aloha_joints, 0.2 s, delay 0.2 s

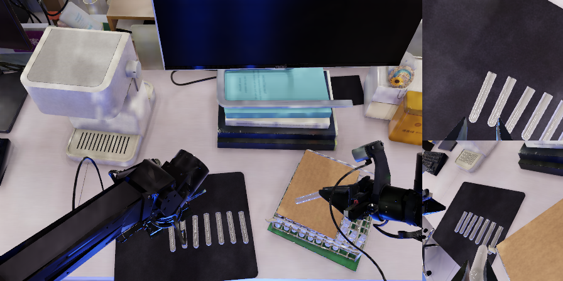R joints -3 76 54 -27 -53 -4, 327 -177 195, 41 78 -47, 55 -63 -55, 10. L joints -36 101 80 -58 -16 -67, 319 125 95, 26 11 -96, 53 -85 4, 21. Camera 3 -1 866, 54 4 -84, 2 -100 -4
[-0.623, 1.764, 1.390, -1.004, -0.278, -1.168, 0.24, -0.047, 1.319, 0.947, -0.468, -0.928, -0.071, 0.12]

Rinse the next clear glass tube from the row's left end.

[-0.633, 1.744, 1.298, -0.922, -0.259, -1.054, 0.24, -0.185, 1.452, 1.155, -0.924, -0.927, -0.603, 0.05]
